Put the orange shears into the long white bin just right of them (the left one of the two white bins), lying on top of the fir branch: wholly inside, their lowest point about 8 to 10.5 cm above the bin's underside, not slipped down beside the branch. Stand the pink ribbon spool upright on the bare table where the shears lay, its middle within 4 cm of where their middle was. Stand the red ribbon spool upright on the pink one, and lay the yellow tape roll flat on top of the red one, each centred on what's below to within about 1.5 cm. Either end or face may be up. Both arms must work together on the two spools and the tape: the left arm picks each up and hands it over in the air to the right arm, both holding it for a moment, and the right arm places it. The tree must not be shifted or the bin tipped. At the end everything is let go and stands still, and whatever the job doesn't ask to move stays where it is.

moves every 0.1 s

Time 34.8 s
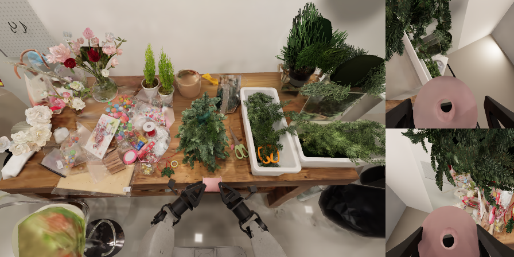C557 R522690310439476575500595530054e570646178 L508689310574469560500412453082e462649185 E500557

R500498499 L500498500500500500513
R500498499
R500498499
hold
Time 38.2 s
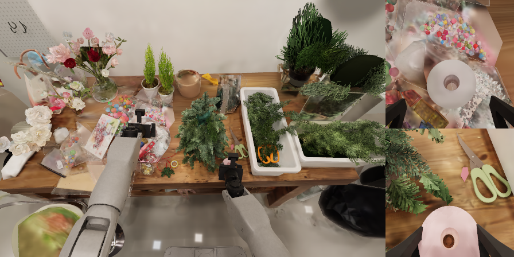C557 R539721343506561579600500492054e564652202 L433711390505574567600500493088e436644248 E500557

R500503498e505499501
R500503498e505499501 L502500499
R501503498
R503502498
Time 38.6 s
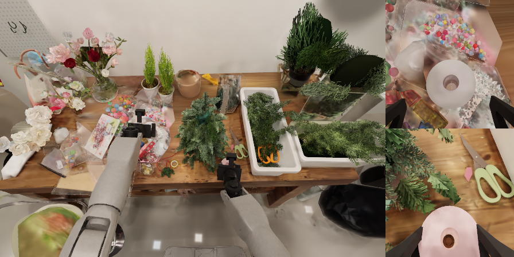C557 R538721344506561579600500493054e564652202 L433711390505574567600500493088e437644248 E500557

R503502498
R503501499
R502501499
hold
R501501498
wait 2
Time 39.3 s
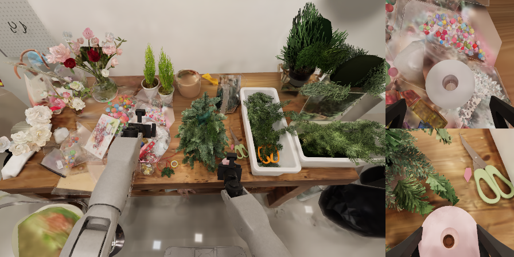C557 R538721344506561579600500493054e565652203 L434711390505574567600500493088e437644248 E500557

R500500499500501500518 L501502503
R501500499500501500518 L501505506
R500500499500500500517 L502510511
R498494502 L503511517
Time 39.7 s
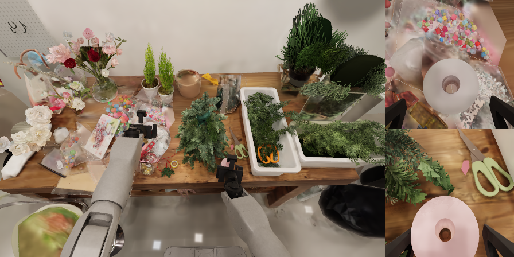C557 R539724342507562578600499492071e565652202 L434716392504574567600500494088e438643252 E500557

R497489501 L503510518
R497488498 L504508517
R497485487 L502505512
R497484477 L501503508
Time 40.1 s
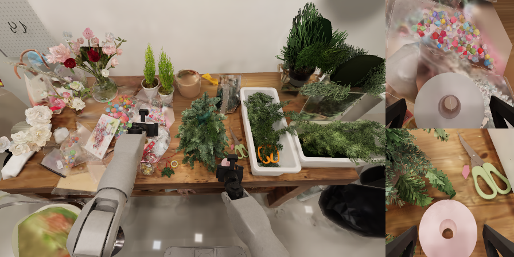C557 R538720341506561579600501492071e565652200 L435720397504574567600500494088e441640259 E500557

R495483468 L500499504500500500460
R493484465 L500498502500500500460
R494486473 L501497501500500500460
R497490481 L501497502500500500460
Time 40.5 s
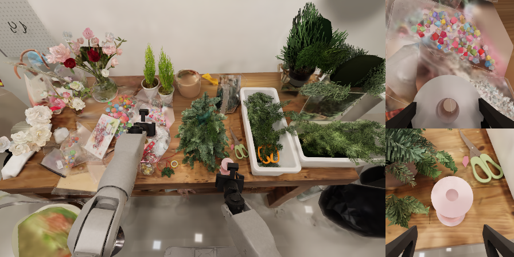C557 R536715329506562579600501492071e566649188 L434720397504574567600500494058e441639260 E500557

R499494492 L501497502501500500460
R500494499 L501497502501500500460
R500495502 L500498501
R500495502 L500498500
R501496502 L499498500
R501496502 L499498500
R500497502
R500497501
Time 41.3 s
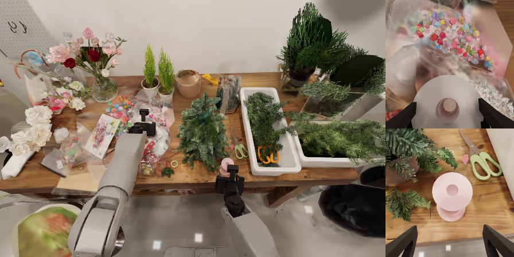C557 R536714327506562579600501492071e567649186 L435720398504574567600500494058e441639261 E500557

R500497501
R500498501
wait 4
L500495500
L500492500
L501483498
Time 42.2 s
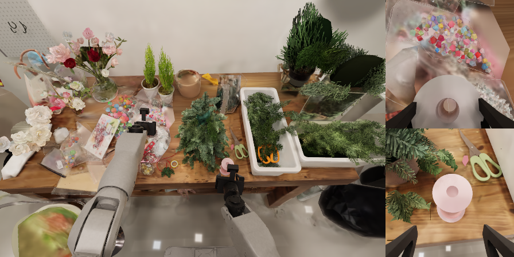C557 R536714327506561579600501492071e567649186 L435719398504574567600500494058e441639260 E500557

L500479495
R500497499500500502515 L499472488501501497490
R499496497500499504515 L499469481501501495490
R498495493502498509509 L503467469501501492490
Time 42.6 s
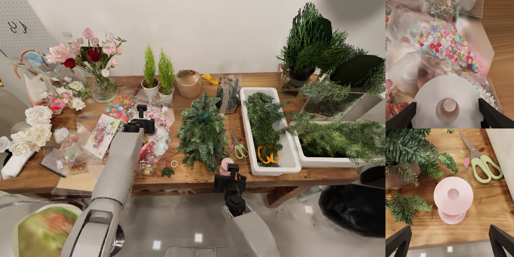C557 R536713328504561579600502493085e567649186 L436708395507573568600497492058e438642252 E500557

R499494489502498512500 L506469461502502490490
R499494483502497516500 L513473451503504486490
R498492481503496520500 L516479443503504484490
R497489479505495524500 L520483439503504482490
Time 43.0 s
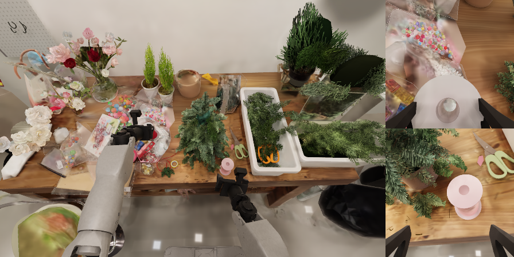C557 R534709323484555582595530499086e572647179 L441696377524566571597478488058e434648231 E500557

R498489476505495526500 L526484435503505480490e496506434
R498489475505494526500 L534486434504506477490e500504434
R498489475505494526500 L537489434505506475490e504501435
R498488478505495526500 L540493435505506473490e510500439
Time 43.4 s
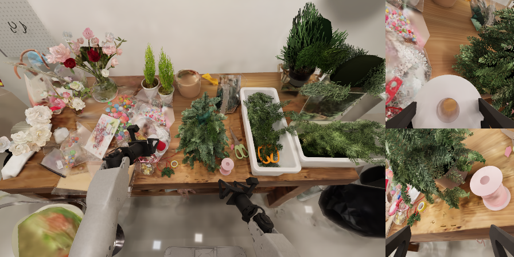C557 R532703315459536584577563511086e577643171 L452691356546552572586453479058e434649210 E500557

R499489479504495526500 L543496437505506473490e515498443
R498492479504494526500 L547500441504506472490
R498492479504495526500 L547502447504505473490
R500493480504495526500 L547501453504505474490
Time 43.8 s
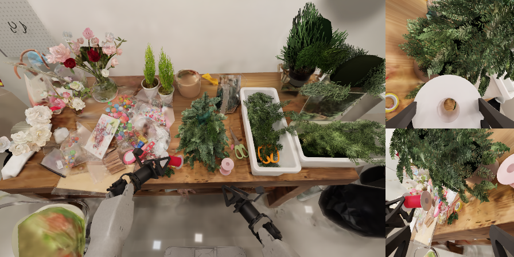C557 R531698308443510581546586521086e579642169 L469689335567525570560427468058e441649192 E500557

R498492481504495527500 L549500456505505473490
R498493483504495524500 L551499458505506473490
R499493486504496522500 L551501460504505474490
R499492490503497518500 L549501465503505476490
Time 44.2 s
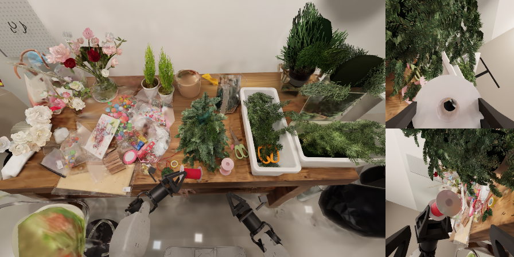C557 R530695301438488577517594528086e580642169 L487688321576496565531414459058e449649185 E500557

R499494493502497515500 L547500471503504478490
R498495494502498510500 L539499479503503483490
R498497496501499506500e493500502 L532498485503502486490
R499498498500500503500 L521497492502502490490
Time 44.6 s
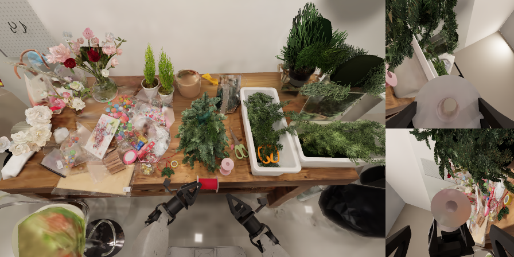C557 R530693299438477575502595531086e579643171 L504690310575473561505411454058e458649184 E500557

R499498499 L513496497501501493490
L506496500501500497490
L502496500
L500496501
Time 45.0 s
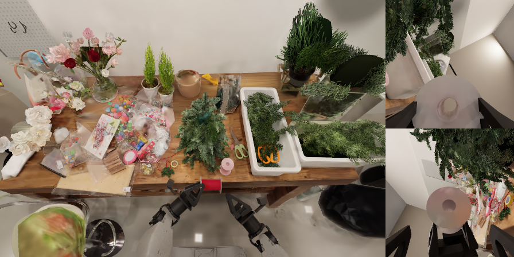C557 R530693299438476575501595531086e578643171 L506689310574470560502412453058e460649185 E500557

L500496501
L500496501
L501497501
L500497500
L500497500
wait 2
R498498503
R496496506
R491494512
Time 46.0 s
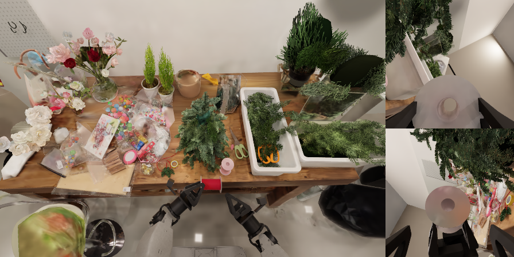C557 R529693300438476575501595531086e577643171 L506689310574470560502412453058e460649185 E500557

R487491517
R483489521
R482487522
R485489519
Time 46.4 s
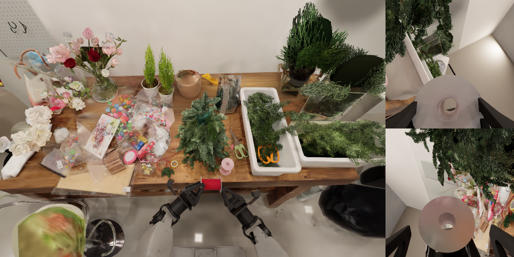C557 R524691307439476575501595530086e574645175 L506689310574470560502412453058e460649185 E500557

R489491515
R493494510
R496496506
R498497503500500500460
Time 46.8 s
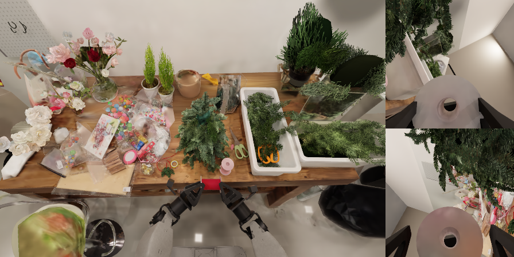C557 R522689310439476575500595531079e572646177 L506689310574470560502412453058e460649185 E500557

R498498501500499500460
R498498501500499500460
R499498501500500500460
R498498501500500500460
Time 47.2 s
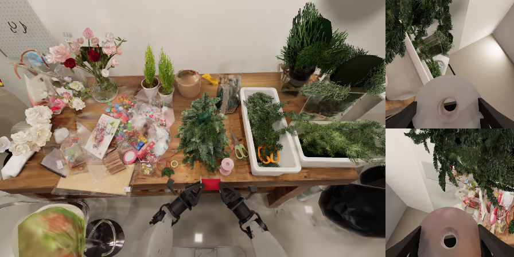C557 R522689310439476575500595531059e572646177 L506689310574469560502412453058e460649185 E500557

R499498501500500500460
R499498501
R499498501
R500498500
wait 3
L500499500500500500533
L500499500500500500533
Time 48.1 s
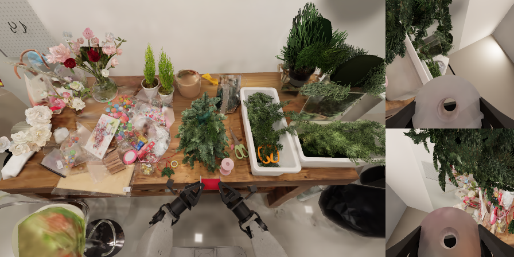C557 R521689310439476575500595531059e572646177 L506689310574469560502412453060e460649185 E500557

L500499500500500500529
L500499500500500500509
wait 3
L497499499
L494500498
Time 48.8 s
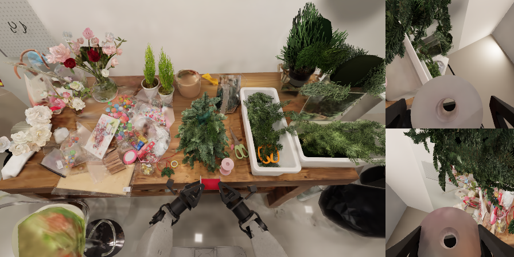C557 R521689310439476575500595531059e572646177 L506689310574469560501412453088e460649185 E500557

R501499502500500497490 L488501499499500502500
R501499503499501495490 L483502500499500504500
R504498507498502490490 L475504504499499509500
R505497510498503486490 L472503508498499513500
